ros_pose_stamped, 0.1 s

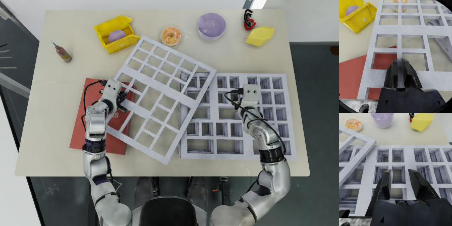R 418 -253 137, 77 -1 -64, 0 -100 0, 34. L 432 187 113, 66 -36 -66, -47 -88 1, 8. Camera 149 2 880, 26 1 -97, 1 -100 -1
right_pose: {position: {x: 0.4182, y: -0.2527, z: 0.1370}, orientation: {x: 0.905, y: -0.002, z: 0.426, w: 0.002}}
right_gripper: {position: 0.0344}
left_pose: {position: {x: 0.4316, y: 0.1866, z: 0.1135}, orientation: {x: 0.885, y: -0.217, z: 0.398, w: 0.105}}
left_gripper: {position: 0.0081}

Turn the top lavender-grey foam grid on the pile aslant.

right_pose: {position: {x: 0.4213, y: -0.2334, z: 0.1185}, orientation: {x: 0.903, y: -0.005, z: 0.430, w: 0.007}}
right_gripper: {position: 0.0349}
left_pose: {position: {x: 0.4250, y: 0.2238, z: 0.1277}, orientation: {x: 0.880, y: -0.201, z: 0.417, w: 0.102}}
left_gripper: {position: 0.0000}
